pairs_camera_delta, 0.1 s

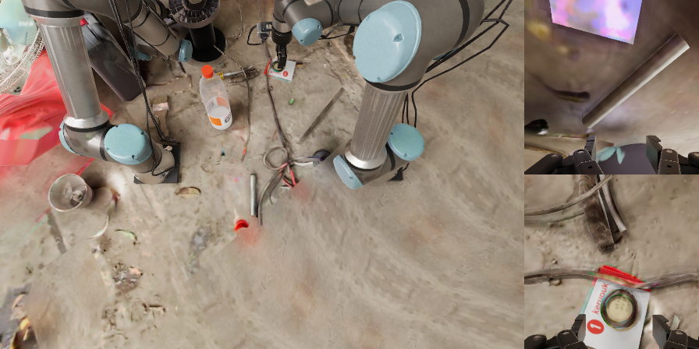R 68 -453 1084, -1 26 96, -7 -96 26, 73. L -397 -685 1164, 6 -49 87, -94 -32 -12, 57. Camera 991, 1 -26 -97

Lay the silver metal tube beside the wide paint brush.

R: position x=+0 y=+0 z=+0 rotation rx=+0.0 ry=+0.1 rz=+0.0 grip=+1 | L: position x=+8 y=+10 z=-6 rotation rx=-7.9 ry=+1.5 rz=+4.5 grip=+1
